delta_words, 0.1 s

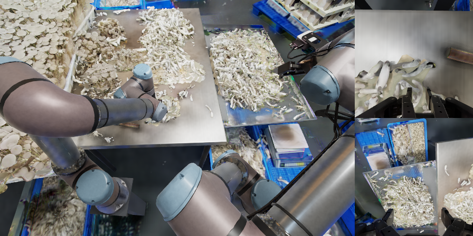R 405 503 460, 4 88 46, -100 0 9, 88. L -148 893 561, -1 100 0, -100 -1 -3, 29. Camera 931, 0 87 50, 100 0 0

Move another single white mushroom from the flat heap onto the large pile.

L down 11 near 1 tipaway 0 close 1
